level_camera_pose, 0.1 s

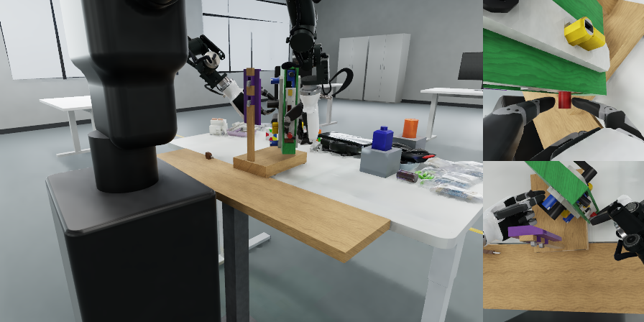R 145 211 935, -60 61 52, 71 70 -1, 19, tips -3 116 203, -4 156 208, -13 120 143, -34 125 145, -52 130 146. L 103 129 1044, 91 2 -40, 19 87 45, 36, tips 11 107 207, 12 163 212, 20 120 144, 41 126 145, 59 131 145. Camera 348, 0 30 95, 100 1 0
R536553484440561552571570499019t500500500i500500500m500500500r500500500l500500500 L526532511591502460519587545036t500500500i500500500m500500500r500500500l500500500

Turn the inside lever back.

R537552483440561552571570499026 L526533512591502460519587545040t500501500
